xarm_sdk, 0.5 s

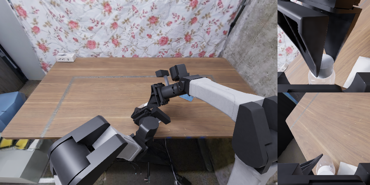R 392 -28 122, 20 78 -59, 63 -56 -53, 32. L 398 26 73, 99 -5 -16, -14 -70 -69, 42. Camera 11 43 627, 69 -3 -73, -3 -100 1
right.set_servo_cartesian([392.1, -28.1, 122.3, -137.9, -37.8, 19.5])
right.set_gripper_position(373)
left.set_servo_cartesian([398.4, 26.2, 73.4, -102.7, -44.6, -83.7])
left.set_gripper_position(485)

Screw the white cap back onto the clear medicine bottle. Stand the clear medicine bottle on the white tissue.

right.set_servo_cartesian([388.6, -29.5, 118.9, -134.6, -16.9, -1.7])
right.set_gripper_position(0)
left.set_servo_cartesian([398.4, 25.5, 77.3, -102.0, -45.1, -84.4])
left.set_gripper_position(0)
